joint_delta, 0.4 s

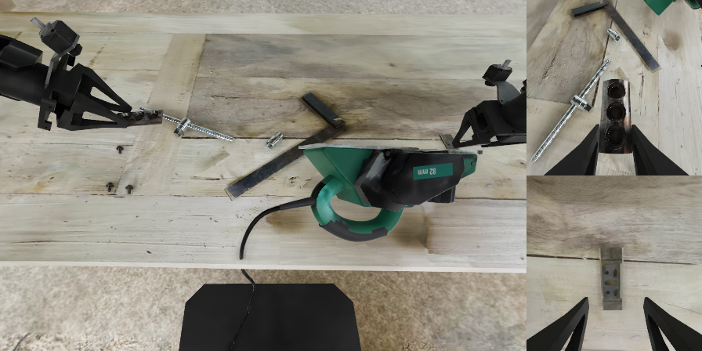R joints -84 71 107 -104 -96 -30 55, 509 -400 41, 16 2 -99, 3 -100 -1, 55. L joints 93 -67 -111 92 65 -54 -11, 499 258 129, 9 -74 -66, -99 -13 1, 31. Torso joints 105. Base. Camera 217 24 416, 50 0 -87, 0 -100 0

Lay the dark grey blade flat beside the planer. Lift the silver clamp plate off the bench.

R519491502518500504480501 L500500500500500500500487 B500500500
